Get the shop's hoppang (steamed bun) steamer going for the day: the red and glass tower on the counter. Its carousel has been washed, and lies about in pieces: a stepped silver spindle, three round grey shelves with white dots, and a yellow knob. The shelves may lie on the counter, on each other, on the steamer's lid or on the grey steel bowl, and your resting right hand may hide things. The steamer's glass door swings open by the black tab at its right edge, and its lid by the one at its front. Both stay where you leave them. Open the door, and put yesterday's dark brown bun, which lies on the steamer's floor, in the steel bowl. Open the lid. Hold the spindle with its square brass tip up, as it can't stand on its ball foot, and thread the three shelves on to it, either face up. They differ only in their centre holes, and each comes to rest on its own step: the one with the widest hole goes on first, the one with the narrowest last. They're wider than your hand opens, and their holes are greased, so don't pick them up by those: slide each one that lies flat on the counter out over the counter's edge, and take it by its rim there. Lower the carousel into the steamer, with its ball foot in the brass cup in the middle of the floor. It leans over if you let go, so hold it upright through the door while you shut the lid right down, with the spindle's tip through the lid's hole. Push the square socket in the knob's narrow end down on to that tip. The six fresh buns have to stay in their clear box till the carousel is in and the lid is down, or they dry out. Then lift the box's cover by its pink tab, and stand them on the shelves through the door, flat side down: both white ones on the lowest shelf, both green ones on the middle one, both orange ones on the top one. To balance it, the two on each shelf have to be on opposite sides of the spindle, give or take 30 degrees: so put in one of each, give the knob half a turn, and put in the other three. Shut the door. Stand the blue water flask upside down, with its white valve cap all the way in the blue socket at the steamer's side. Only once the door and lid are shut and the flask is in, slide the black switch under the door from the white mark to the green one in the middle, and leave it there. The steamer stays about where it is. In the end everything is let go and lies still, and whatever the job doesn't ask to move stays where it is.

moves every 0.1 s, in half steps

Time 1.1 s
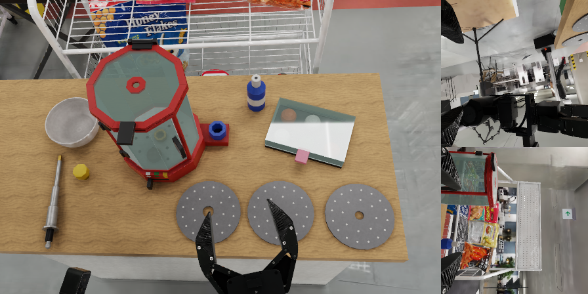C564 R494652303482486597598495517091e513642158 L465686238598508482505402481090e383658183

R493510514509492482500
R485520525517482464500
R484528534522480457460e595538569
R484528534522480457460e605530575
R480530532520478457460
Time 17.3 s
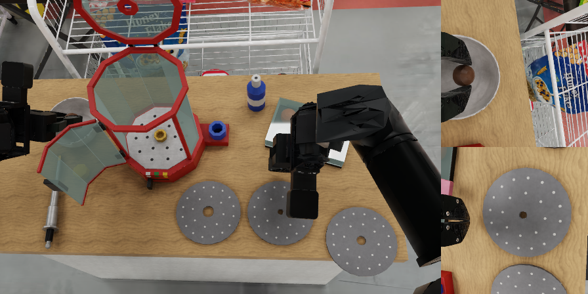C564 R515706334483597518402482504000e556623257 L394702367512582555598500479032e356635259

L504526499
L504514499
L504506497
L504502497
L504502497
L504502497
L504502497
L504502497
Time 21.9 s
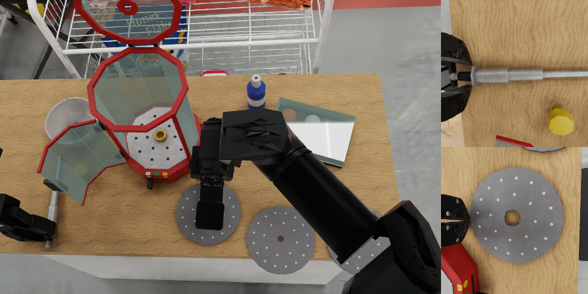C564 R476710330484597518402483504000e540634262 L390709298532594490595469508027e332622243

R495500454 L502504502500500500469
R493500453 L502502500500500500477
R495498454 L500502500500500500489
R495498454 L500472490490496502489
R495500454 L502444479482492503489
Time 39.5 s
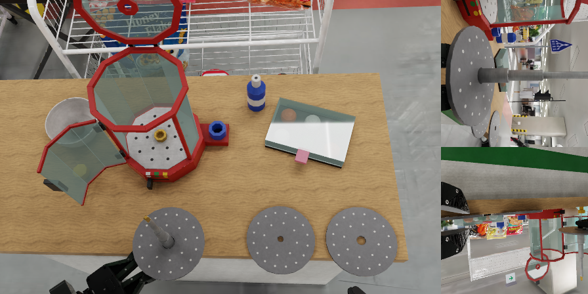C564 R549710272458492590508400495023e563634191 L459699293579507561561500421012e348649221

R595514508489526486500
R569506509492518489500
R546502505495512493500
R521500502499506496500e498498490
R508498500
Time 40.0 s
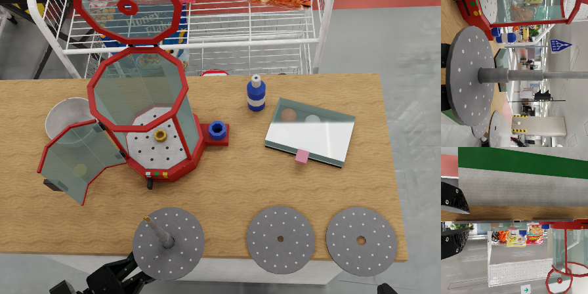C564 R562711274469499595501400499023e564632188 L459699293579507561561500421012e348649221

hold
R504500499
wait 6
R494498524
R487498547
R486492554
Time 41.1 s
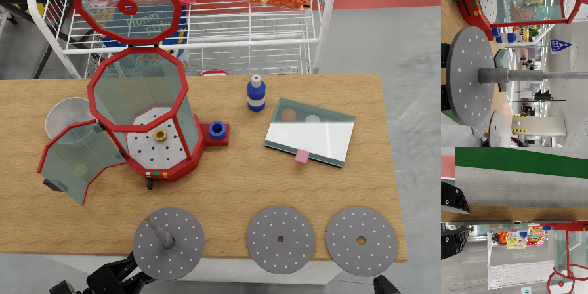C564 R561712278469500595501400500023e564633189 L459699293579507561561500421012e348649221

R488494545
R494496524500500500476
R498496509500500500476
R500500500500500500484
R500502500500500500495
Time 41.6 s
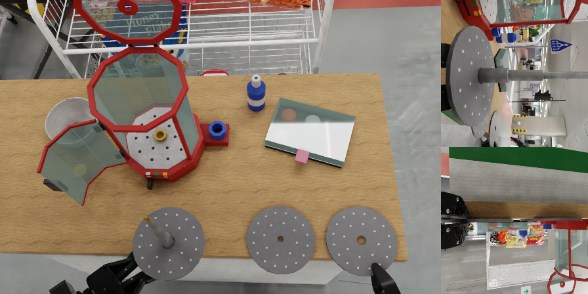C564 R559711283469499595501400499005e564633190 L459699293579507561561500421012e348649221

R500502500500500500495
R500502500500500500495
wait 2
R496488499
R494474499
R478444500500492500495
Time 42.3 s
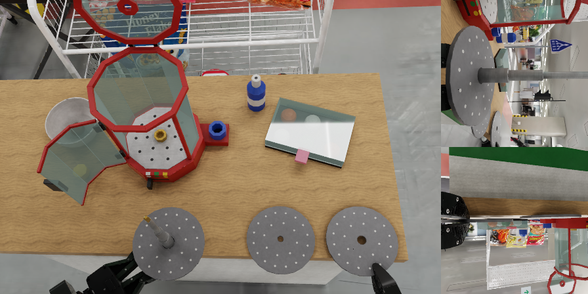C564 R558707283468500595500400500005e566629189 L459699293579507561561500421012e348649221

R460424502500484502495
R427418504501472504495
R405426504501464504495
R397422506501462504495
R399418504500462502495
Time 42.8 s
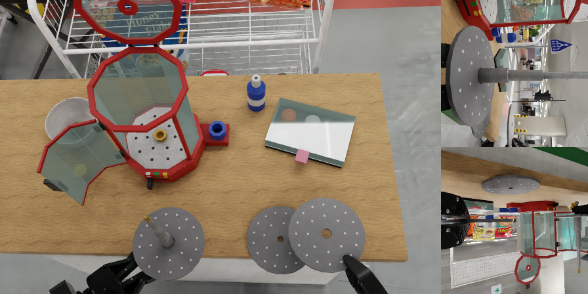C564 R539688284444500583502400501005e575612191 L459699293579507561561500421012e348649221

R399414504500466500495
R401416503500470500495
R400410499502474502495
R402404497502478500495
R404398497502486500495
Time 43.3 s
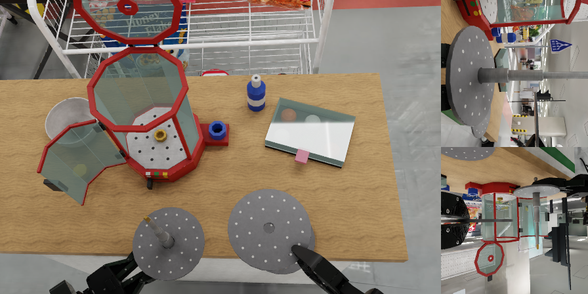C564 R514667284426502568500400502005e578600189 L459699293579507561561500421012e348649221

R404394497504490501495
R403394493505492503495
R403394493505492503495
R401420493503494504495
R401442495
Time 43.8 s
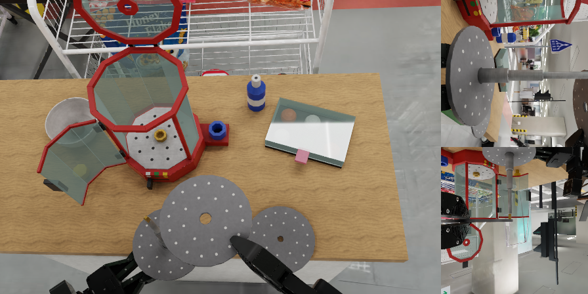C564 R490646283423501563500400501005e574598180 L459699293579507561561500421012e348649221

R408472500
R413488505
R425498504
R435496503
R453496501e506522531
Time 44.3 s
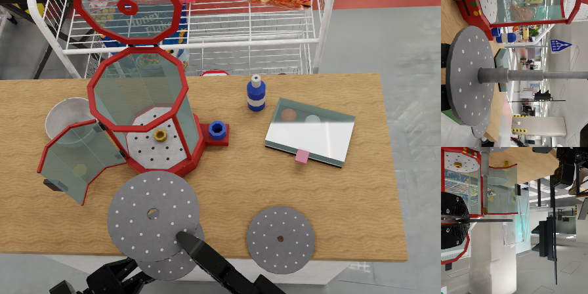C564 R473645284423500563500400500005e577603188 L459699293579507561561500421012e348649221

R467496500e502520518
R486496503
R494496499
hold
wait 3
R500524502
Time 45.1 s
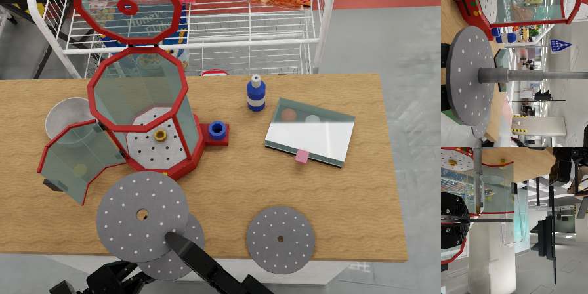C564 R469644284422500563501400500005e577605190 L459699293579507561561500421012e348649221

R502550502
R504568501
R502562500
R502554500
R502530502
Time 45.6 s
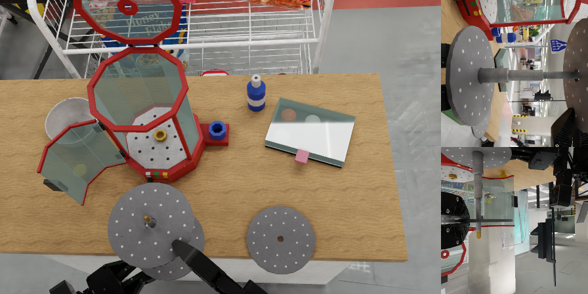C564 R469658284422499563501400500005e577612196 L459699293579507561561500421012e348649221

R502524502
R500524500
R500528500
R500520500
R502516500
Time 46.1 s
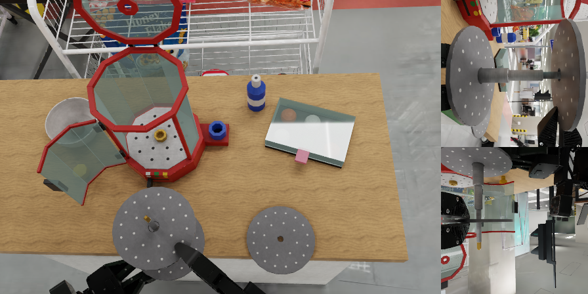C564 R469663284422499563501400500005e575616194 L459699293579507561561500421012e348649221

R502516500
R500516502
R500516500
R502512500
R502508500
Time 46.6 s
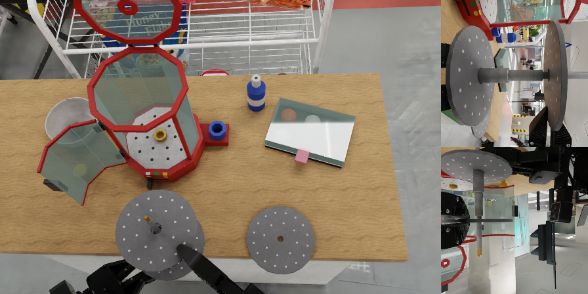C564 R469666284422499563501400500005e573619194 L459699293579507561561500421012e348649221

hold
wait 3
R500502498
R498506498
R498512500
R500514500
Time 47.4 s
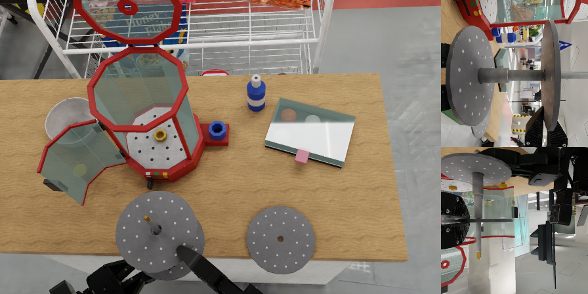C564 R469668284422499563501400500005e573620193 L459699293579507561561500421012e348649221

R502512500
R500512500
R500514500
R500512500
R500512500
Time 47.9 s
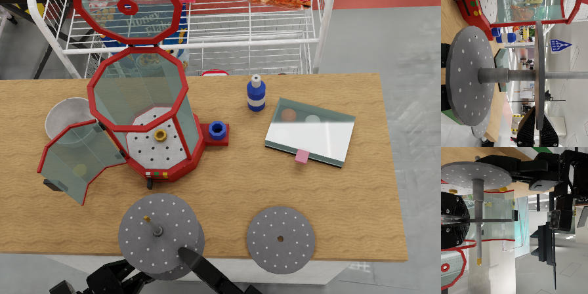C564 R469671284422499563501400500005e571622193 L459699293579507561561500421012e348649221

R500514500
R500512500
R500512500
R500514500
R502512500
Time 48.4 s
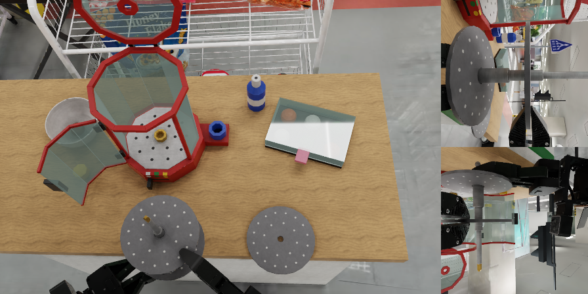C564 R469674284422499563501400500005e570625192 L459699293579507561561500421012e348649221

R502512500
R500514500
R500512500
R500512500
R500514500
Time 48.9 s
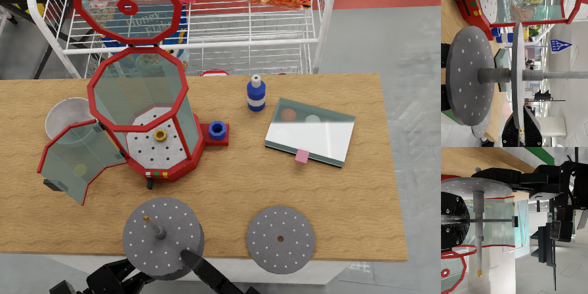C564 R469677284422499563501400500005e569626192 L459699293579507561561500421012e348649221

R500512500
R500512500
R500514500
R500512500
R500506500
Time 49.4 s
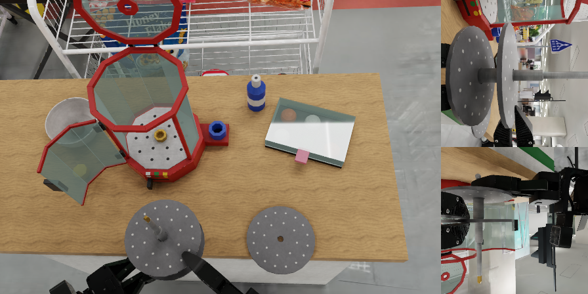C564 R469680284422499563501400500005e568629192 L459699293579507561561500421012e348649221

hold
hold
hold
R502500500500500500517
R502500500500500500517
R502500500500500500515
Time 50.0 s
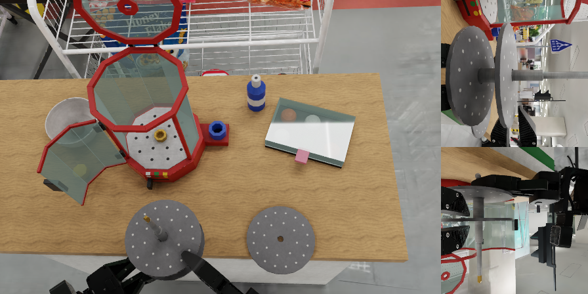C564 R469680284422499563501400500017e568628192 L459699293579507561561500421012e348649221

R502502500500500498507
R544510475502502500505
R586516450502506500500
R609552462502514500500
R607570485506520501500
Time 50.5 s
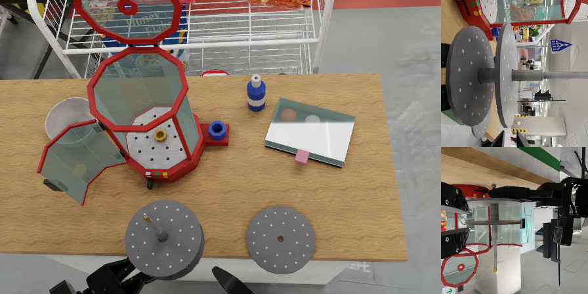C564 R485684278427494568504400496023e570623189 L459699293579507561561500421012e348649221

R609584493502526498500
R606582491498528498500
R609582493495534497500
R609582495493538495500
R595570496491534498500
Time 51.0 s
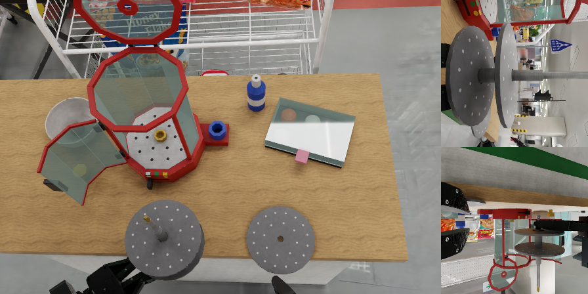C564 R511703276448496585502400497023e563629182 L459699293579507561561500421012e348649221

R585562497493530497500
R564542502496522499500
R545528503498514498500
R523512504500506498500
R511504502
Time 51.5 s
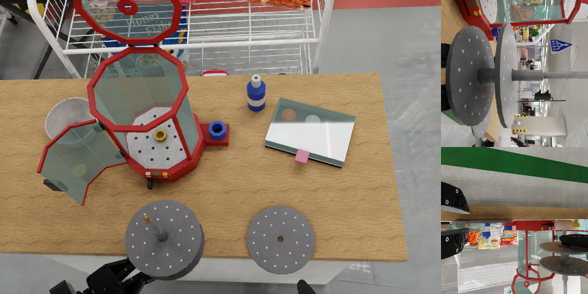C564 R522711276460499592501400499023e559633180 L459699293579507561561500421012e348649221

R504500501
R504500501
R504500501
R504500501
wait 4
R492500522
R484498544
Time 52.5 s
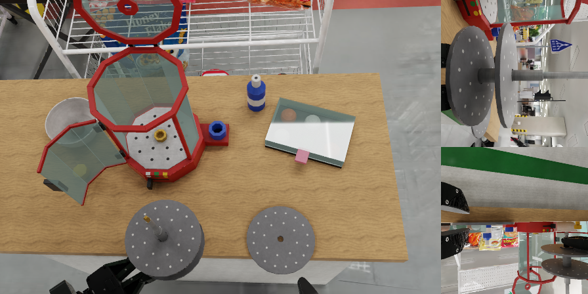C564 R522712279461500592500400500023e559634181 L459699293579507561561500421012e348649221

R479492551
R479496541
R486498521500500502476
R493498505500500500476
R496500499500500500484
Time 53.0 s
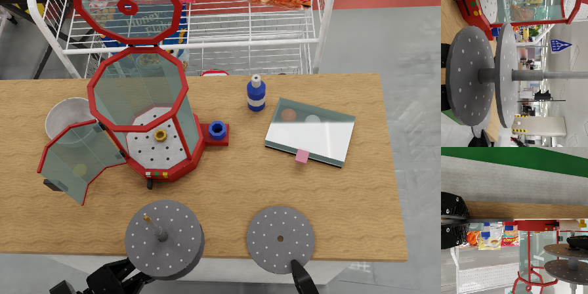C564 R520711285461499592500400499005e558636183 L459699293579507561561500421012e348649221

R498502498500500500495
R498502498500500500495
R498502498500498500495
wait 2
R498488498
R495472497
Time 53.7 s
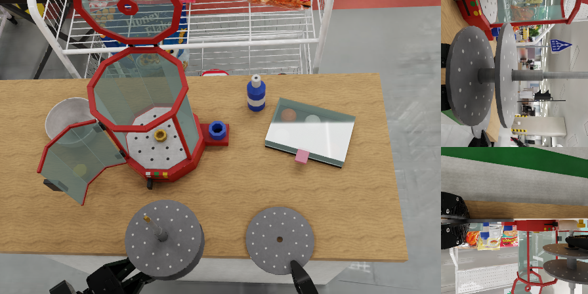C564 R519710285460500592500400500005e560634183 L459699293579507561561500421012e348649221

R491434504500494500495
R484408511498486500495
R473382520498474502495
R463374521498468502495
R457366521501462506495
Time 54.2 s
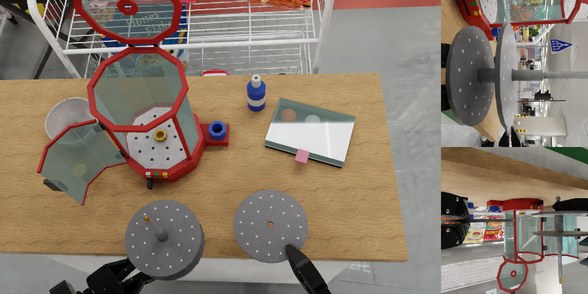C564 R515685289444502583500400502005e573614187 L459699293579507561561500421012e348649221

R454366513504460509495
R445372499505466507495
R434378485507472505495
R425380472504480501495
R423378472504486497495
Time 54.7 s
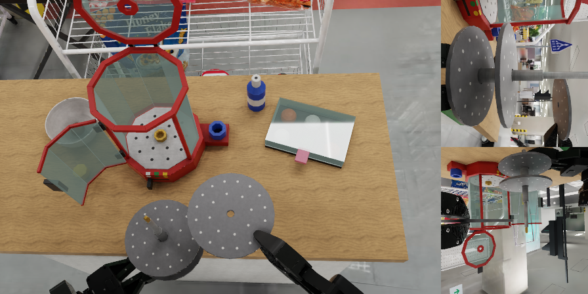C564 R499654287425499566503400501005e577600187 L459699293579507561561500421012e348649221

R413402472504490497495
R408432477504492497495
R410466487
R414486499e507528527
R423496503e510532539
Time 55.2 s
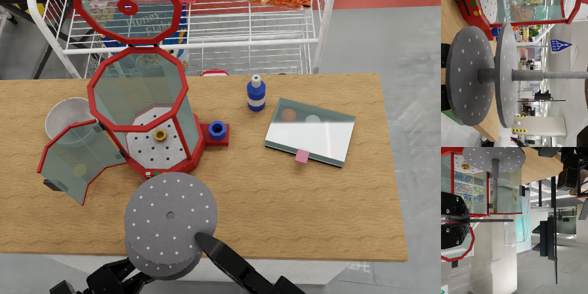C564 R478644284423500563500400500005e576600184 L459699293579507561561500421012e348649221

R433496503
R451498501
R467498498
R484496499
R492496500
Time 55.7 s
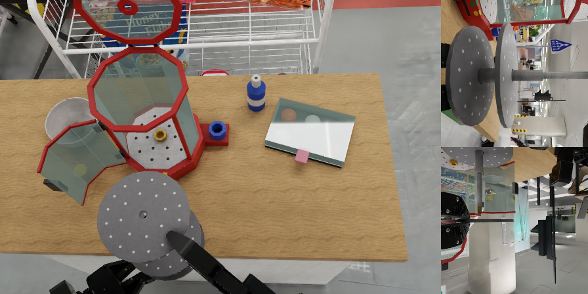C564 R469644284422499563501400500005e578604192 L459699293579507561561500421012e348649221

R498496500
hold
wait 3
R498502498
R500504498
R500510500
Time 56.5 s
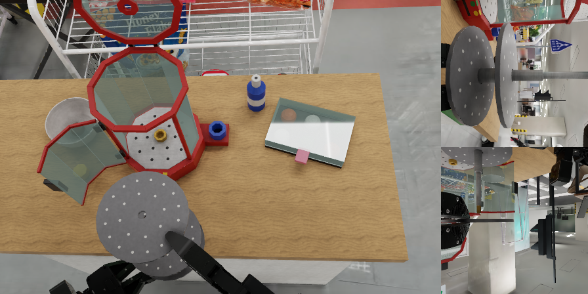C564 R469644284422499563501400499005e578604193 L459699293579507561561500421012e348649221

R500516502
R500516500
R500514500
R500514500
R500514500
